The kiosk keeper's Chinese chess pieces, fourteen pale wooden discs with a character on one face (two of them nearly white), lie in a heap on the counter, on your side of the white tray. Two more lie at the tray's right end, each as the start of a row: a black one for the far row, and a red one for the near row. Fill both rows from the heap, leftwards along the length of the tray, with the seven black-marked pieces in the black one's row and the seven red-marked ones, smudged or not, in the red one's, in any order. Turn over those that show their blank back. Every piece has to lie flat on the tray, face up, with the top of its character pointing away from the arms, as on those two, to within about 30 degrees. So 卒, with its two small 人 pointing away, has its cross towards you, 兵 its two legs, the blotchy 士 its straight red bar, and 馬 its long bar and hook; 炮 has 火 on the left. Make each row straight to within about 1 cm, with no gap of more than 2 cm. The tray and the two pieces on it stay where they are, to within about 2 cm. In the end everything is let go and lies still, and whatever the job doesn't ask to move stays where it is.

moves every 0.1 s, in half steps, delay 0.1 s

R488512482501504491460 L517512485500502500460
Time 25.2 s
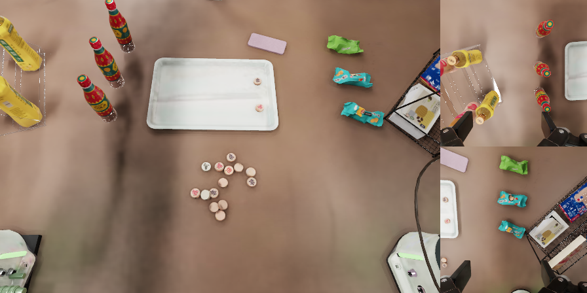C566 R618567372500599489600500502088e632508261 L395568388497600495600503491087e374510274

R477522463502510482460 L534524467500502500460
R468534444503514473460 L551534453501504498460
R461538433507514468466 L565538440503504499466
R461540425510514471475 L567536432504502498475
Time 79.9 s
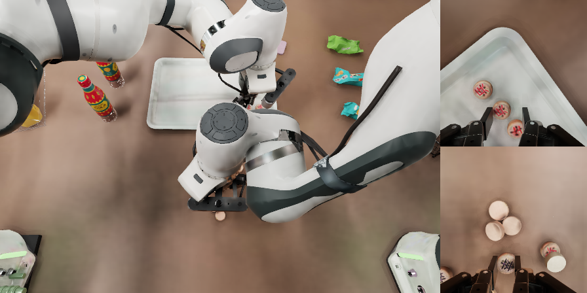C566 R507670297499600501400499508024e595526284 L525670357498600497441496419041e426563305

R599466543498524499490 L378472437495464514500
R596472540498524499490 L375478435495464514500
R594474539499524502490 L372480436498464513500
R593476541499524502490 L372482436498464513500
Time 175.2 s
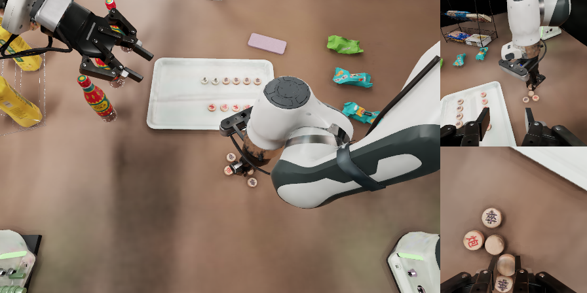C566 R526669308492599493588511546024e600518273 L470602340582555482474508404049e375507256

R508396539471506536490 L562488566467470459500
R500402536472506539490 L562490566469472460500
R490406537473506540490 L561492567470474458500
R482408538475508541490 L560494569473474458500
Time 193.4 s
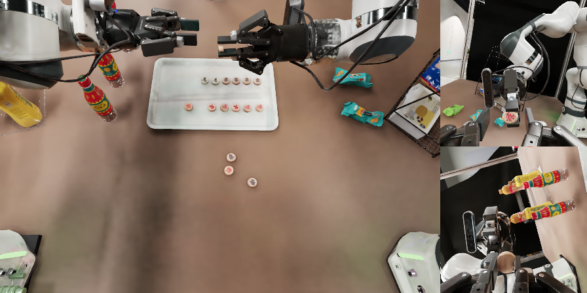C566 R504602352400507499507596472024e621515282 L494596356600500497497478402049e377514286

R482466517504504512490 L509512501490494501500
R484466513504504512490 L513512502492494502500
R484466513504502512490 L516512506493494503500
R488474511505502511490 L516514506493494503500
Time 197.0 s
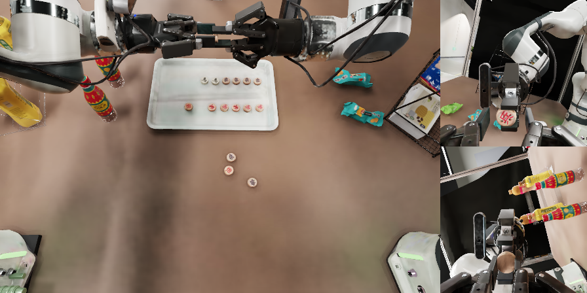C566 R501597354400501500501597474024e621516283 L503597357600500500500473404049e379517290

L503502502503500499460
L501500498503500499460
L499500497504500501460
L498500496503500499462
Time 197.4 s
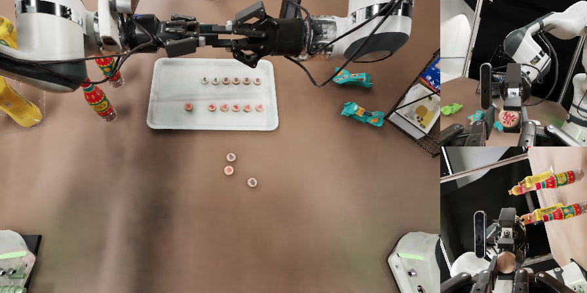C566 R502598355400501501501597474024e621516283 L504598357600500500500473404028e379517291

R497500493 L494500501503500499471
R497500493 L494500501500500500471
R496500492500498500519 L494500501500500500471
R496500492500498500519 L494500501
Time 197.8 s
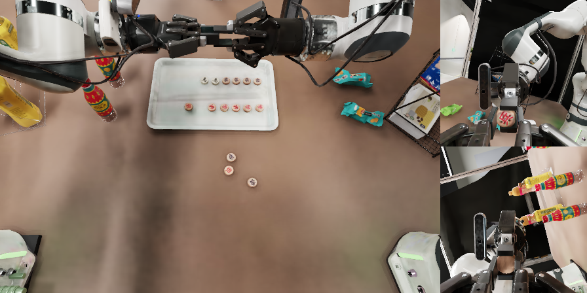C566 R502598355400501501501597474024e621516283 L504598357600500500500474403028e379517291

R496500492500498500519 L494500501
R496496492502498501511 L493502503500500500476
R516496501 L483502500500500500476
R536498507 L473500497500500500476
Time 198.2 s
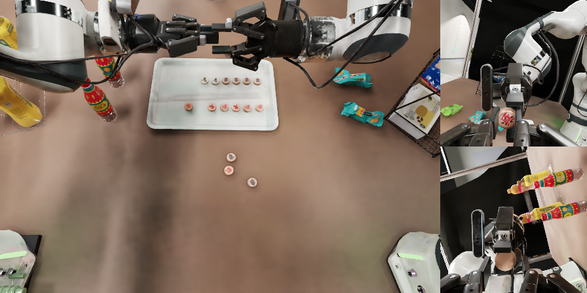C566 R501598353400502500502597474043e621515282 L504598357600500501500474403023e379517291

R559502506501498496500 L456506494499502509490
R577504504501496491500 L441510491498502518490
R574518487503492478500 L443530488494504530490
R566530470505490465500 L451546486490502544490
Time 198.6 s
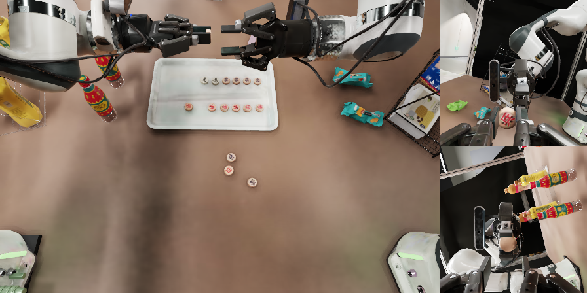C566 R507599352400505498506597475043e622514280 L499600359600503502502474403023e378517290

R548540450507486457500 L467560485487502552490
R536550442509486451500 L478566485486500556490
R527556439510484449500 L490570486486498556490
R521560437510484449500 L498570489486498556490
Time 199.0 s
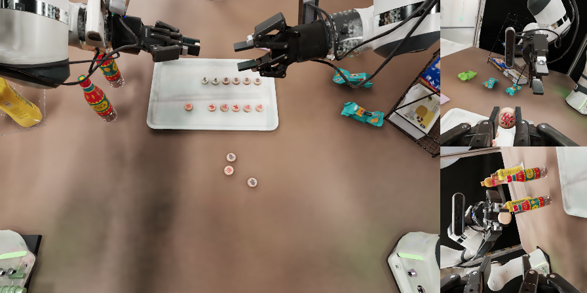C566 R514606343405528489530593481043e622511271 L493612359595531501511471405023e380515286

R515564438512484450500 L503568495486496553490
R513568441512484450500 L506568499486494553490
R511572445514484451500 L507572504487494552490
R507574450514482451500 L508578506487492552490
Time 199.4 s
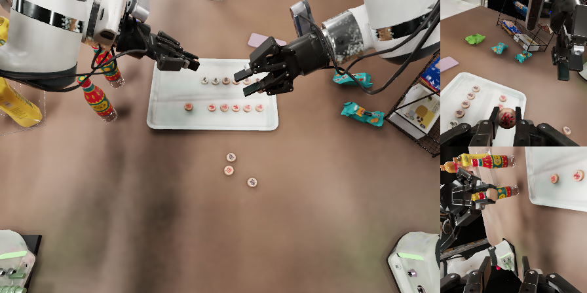C566 R516616332417552481555583490043e621509265 L491623358582557501520472406023e383515285

R505576453515482452500 L510582509488490550490
R500580457516482455500 L509584511488490550490
R498582460515484457500 L511584512489488548490
R493586464516484458500 L511584512489488548490
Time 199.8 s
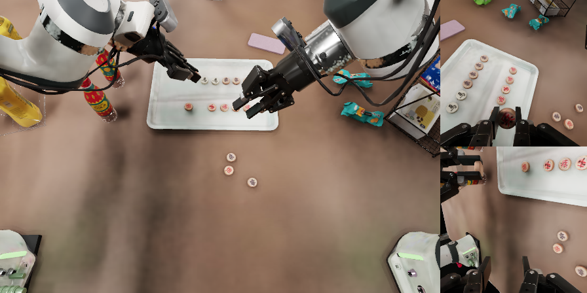C566 R517627323435573478574567503043e619509263 L491635359563578500531475408023e388518288

R488590468515484460500 L511584512491486549490
R484592470515484460500 L509584511493486550490
R480596472516484462500 L509584511494486552490
R477598473516484462500 L509584508494486552490
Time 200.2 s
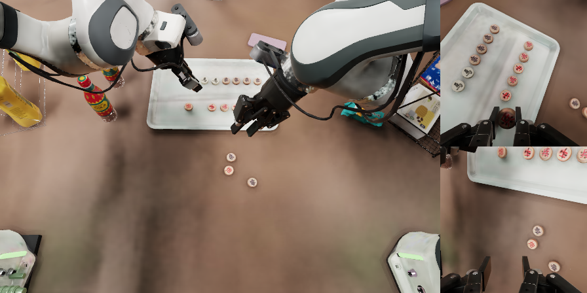C566 R518637317454586480586550514043e616510265 L491646360544590501540481410023e396522291

R475598473516484465500 L506584509493486553490
R474598478516484465500 L502586511493484553490
R472598481518486466500 L501586513496484553490
R470596487517488468500 L501584513497486551490
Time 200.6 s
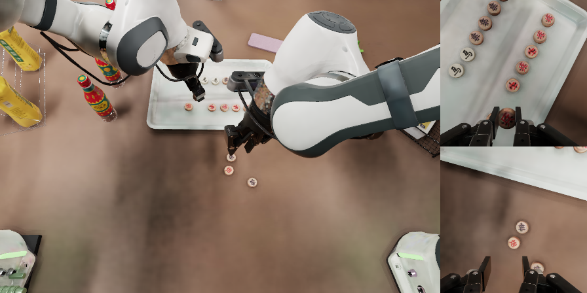C566 R517650311475596486592528527043e611513271 L491658360520598500548491413023e407528292

R472576495512492479500 L501564513498490539490
R474570499511492481500 L503550514499492526490
R478562504510492482500 L498538513500494514490
R481560507510494482500 L492530512501494510490
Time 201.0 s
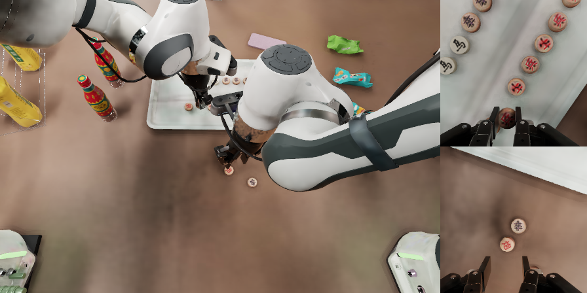C566 R515660307490599494593511534043e603517274 L492668361504600500552498414023e417536293

R483556503508494484500 L490526508499496509490
R487546505505496486500 L494518506500496507490
R490542508503496488500 L497510505500496507490
R492538512502498489500 L498506503501496506490
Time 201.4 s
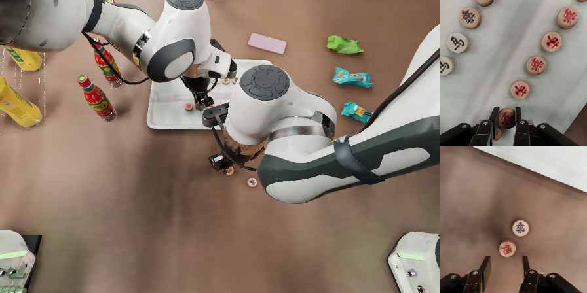C566 R514665306495600498593505536043e598520275 L492671361503600500552498415023e418538294

R494538513502498489500 L498504503501496506490
R495540511502498489500 L496502502501496506490
R496540509502496489500 L496502502501496506490
R496538509499496490500 L496502502501498506490
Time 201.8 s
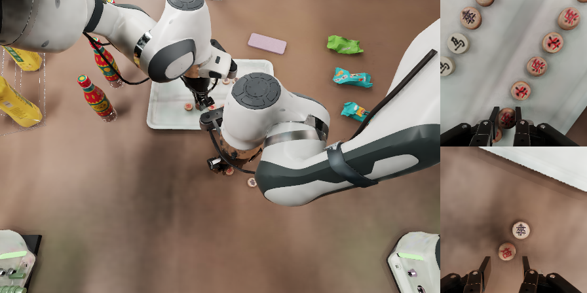C566 R514667306497600500593502537043e596521275 L492671362503600500553499415023e418538294

R496532509498498492500 L496502499
R495528511500498493500
R497524512500498493500
R498522511499498494500
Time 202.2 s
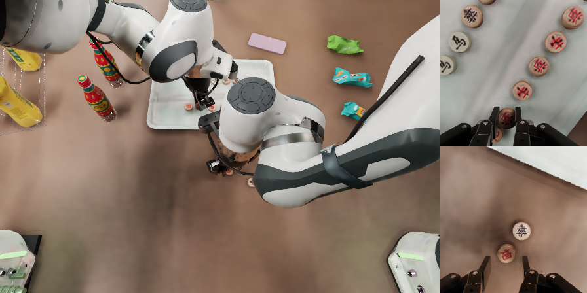C566 R513669306499600501593501537043e594522276 L491672362501600500553500415023e419539294

R498520511499498494500
R498520511499498494500
R496520509
R497516505
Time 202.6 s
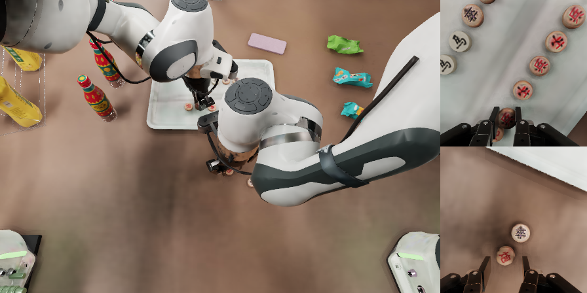C566 R514670307500600501593500538043e593523276 L491672362500600500554500416023e419539294

R496508502
hold
hold
R503494499
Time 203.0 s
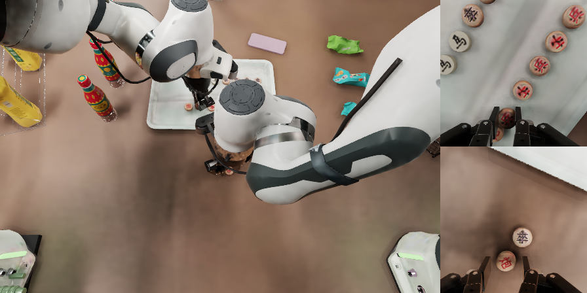C566 R513672307501600500593499538043e592525278 L491672362500600500554500416023e419539294

R503496499
R504496498
R504496498
R504496498
R506496499
R504496501
R504496501
R506496499 L503506502500494500490
R506498499 L508510506500488500490
R506512499 L508512506500488500490
R504526498 L508512506500490500490
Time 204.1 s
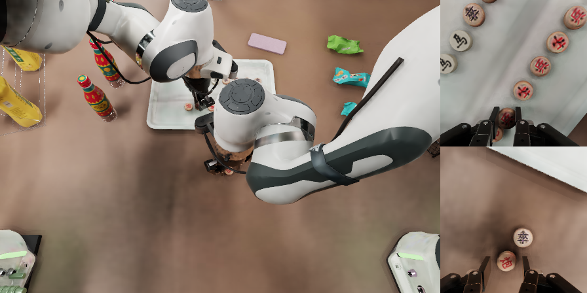C566 R513672307501600501592499538043e592525277 L491672362500600500555500417023e419539294

R501526498 L508510506500494500490
R497522498 L507508504
R491518499 L507506504
R488516499 L505504503
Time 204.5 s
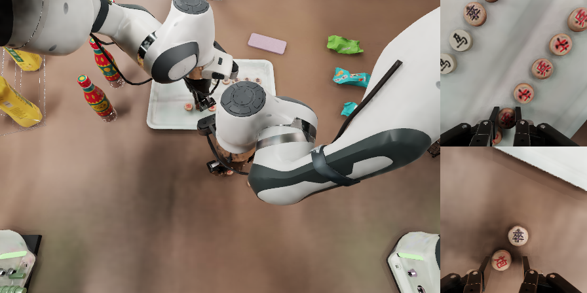C566 R515673307503600501592497539043e592525277 L492673362500600500557500418023e420540295

R488514499 L505502503
R488514499 L506502502
R488514499 L504502501498498499514
R490512501 L503502499498498499512
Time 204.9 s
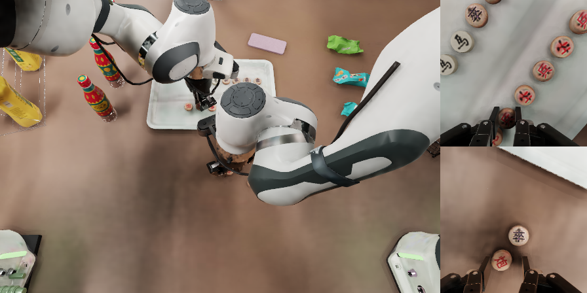C566 R514674307502600500592498539043e591525278 L492673362500600501558501418023e420540295

R492508502499502502460 L501502498498498499512
R493502503500502500460 L501500498498500499506
R493498503500502500461 L501484498
R496498502500502500470 L501468498
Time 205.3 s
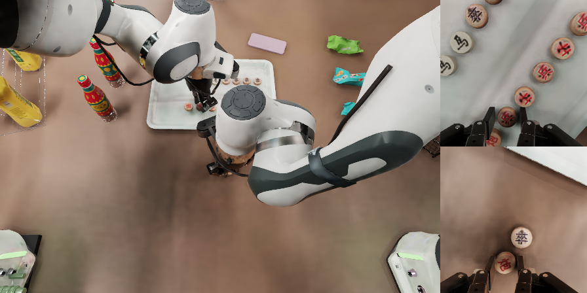C566 R513675307501600500592499539024e590526278 L492674363500600500558500419035e420540295

R497500501500502500477 L492458494
R500500500500502500477 L483448489
R504484498500500500477 L465438474500502500506
R508470496 L446430461500502500506
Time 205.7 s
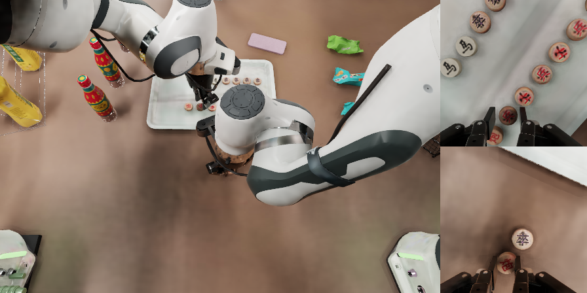C566 R513675307501600500592499538024e591526278 L493669363500600500559500419036e419538293

R522452510500494500490 L429426448499502502505
R538436523500488500490 L418424440
R556438542498480499490 L413424436
R570448554497476498490 L409428434
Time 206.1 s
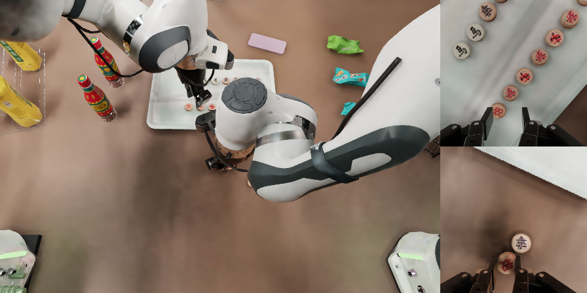C566 R513671311500600502591499540024e592525278 L487662359500600500559500419041e414531290

R575462560495476497490 L408430433
R572474561495476497490 L406432432
R551480561495476497490 L408432433
R531482562494474498490 L408434433501506498500
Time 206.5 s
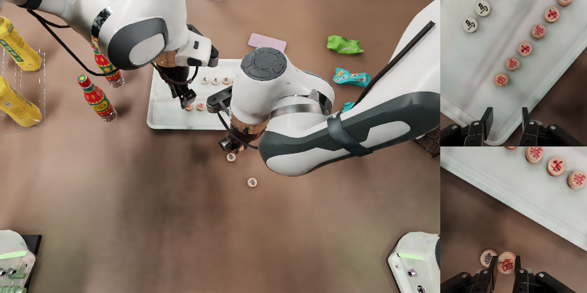C566 R522667325500600503586498551024e598522280 L476652352500600499561499420041e404521282

R497482561494474498490 L408434433503508499500
R469484561494474498490 L405434434503508499500
R444490554492474497490 L405434434503508499500
R429498548491474499490 L405436436503510499500
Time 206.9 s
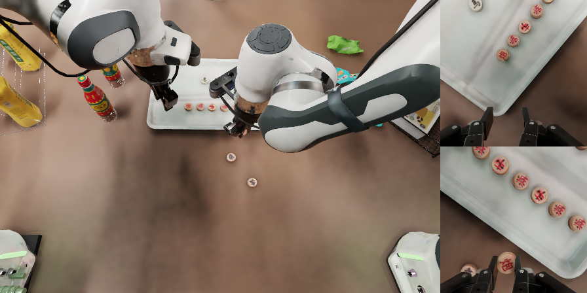C566 R522665334500600504580497559024e599524283 L468645346500600499561499421041e396515275

R419502545491474499490 L404436438504510501500
R415504544491474499490 L403438440504510501500
R412504542492474497490 L405438441504510501500
R408504540494472498490 L404440442504508501500
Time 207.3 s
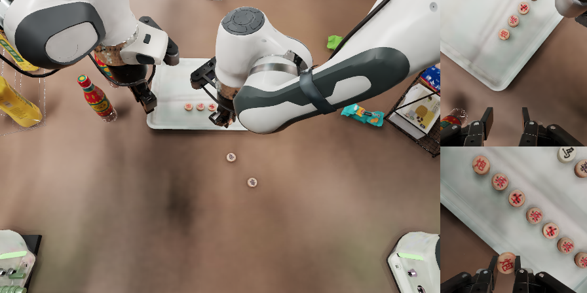C566 R510664343500600503573498569024e593531289 L457635338501600498561498421041e383509265

R405502537494472498490 L404440442504508501500
R405502537494472498490 L404442442504510501500
R405502537497472498490 L405442444504510501500
R404502539497472498490 L405442444504510501500
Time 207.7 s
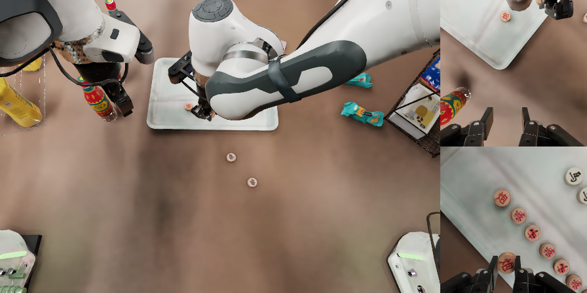C566 R497664349500600503564498577024e587540294 L447627331500600497561498421041e371507255

R404504539497472498490 L406444446507508500500
R402506538494472498490 L406446446507508500500
R403508541494472498490 L405448448507508500500
R407510541496474499490 L408452450507510500500
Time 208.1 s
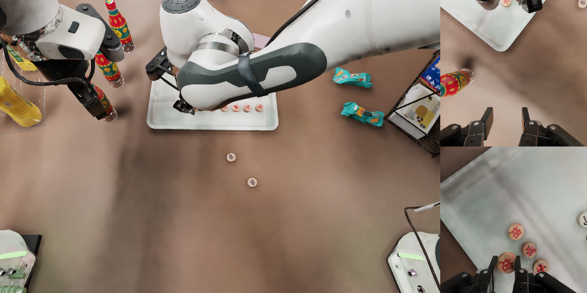C566 R486664353501600503556497583024e581549296 L438619325501600497561497421041e361507246

R427510533494480501490 L426466462509510501500
R441516527494482501490 L433472467509508501500
R454520525494484501490 L440478471508508503500
R461518522494484501490 L442482475508508503500
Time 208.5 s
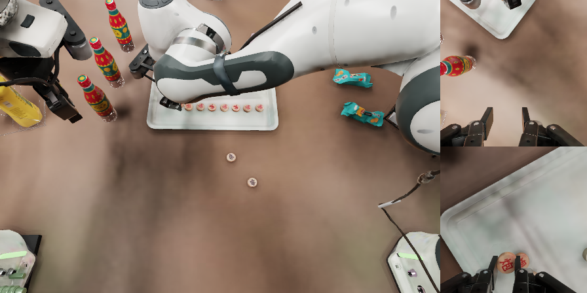C566 R476667358501600503548497587024e575562298 L430612319502600497561496421041e351510236

R466516518496486502490 L449486480508508503500
R475510512496488502490 L456492487508508503500
R487508505497490501490 L459496489508508503500
R496506502496492499490 L461498490507508504500
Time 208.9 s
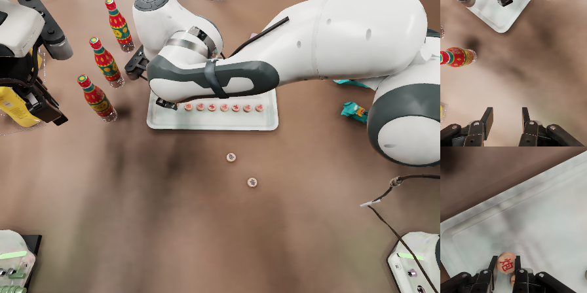C566 R473670361500600503545497589024e572571298 L426609316502600497561496421041e346513231

R501506498496494499490 L462498492507508504500
R504506498496494499490 L461498493508508506500
R507506497494494501490 L461496493508508506500
R508506498494494501490 L463498494509506504500
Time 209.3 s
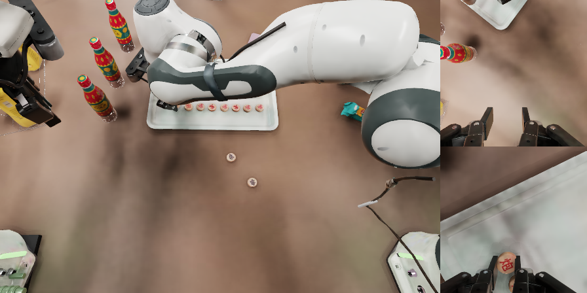C566 R473673361501600503544497590024e571573298 L424607314502600497560496420041e344514228

R506502499496494502490 L466500497508506503500
R506498499496494502490 L469504499507506504500
R502496497496494502490 L474508499507508504500
R502494497496494502490 L476510500507508504500
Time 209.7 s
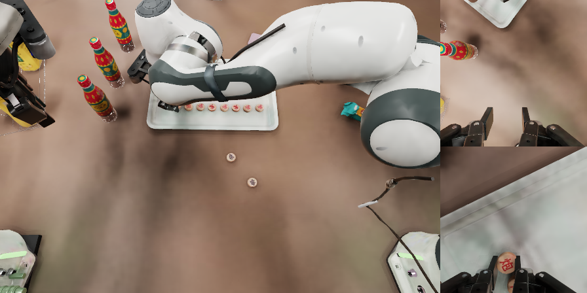C566 R474674361501600502545497589024e572573299 L422606313503600497561496420041e342515226

R502494497496494502490 L477510502507508504500
R502494497496494502490 L477510502507506504500
R501494496496494502490 L482508502507506504500
R501496496 L489504502506504502500
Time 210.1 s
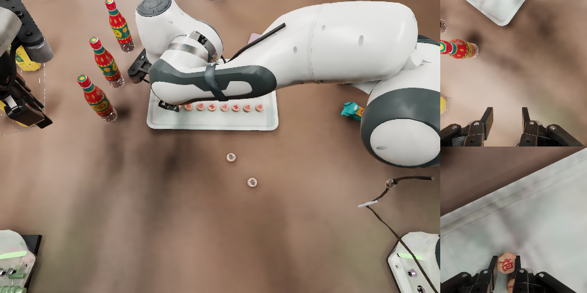C566 R474674361501600502543498590024e572573299 L421607313501600497559497419041e342516225

R501496496 L496502502
R501496496
R501496496 L502500504
R501496496 L504502505
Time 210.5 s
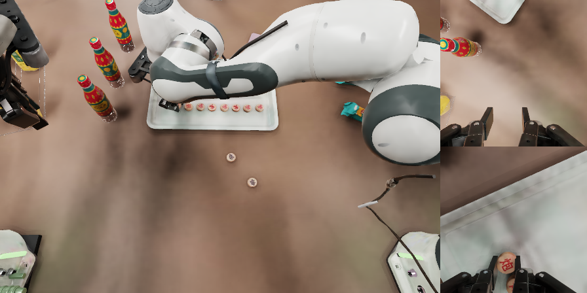C566 R474673361500600501542499591024e572573299 L419607313500600499558499418041e341517223

R501496498 L506502506
L504502505
L502502504
hold
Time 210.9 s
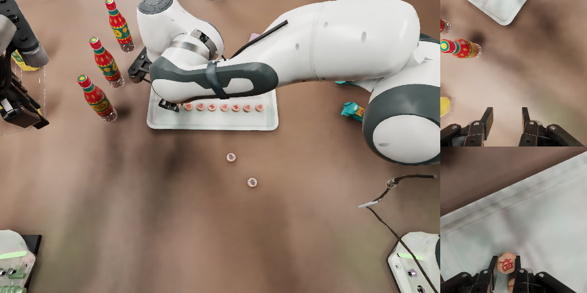C566 R474673361500600501542499591024e572573299 L419607313501600500558500418041e341517223

hold
hold
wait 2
R502506497
R503512495
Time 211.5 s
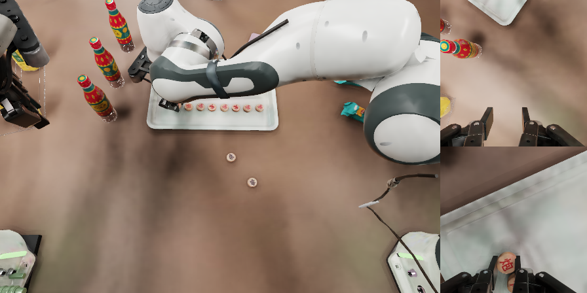C566 R474673361501600501542499591024e572573299 L419607314501600500558500418041e342517223

R502510497
R501508498
hold
hold
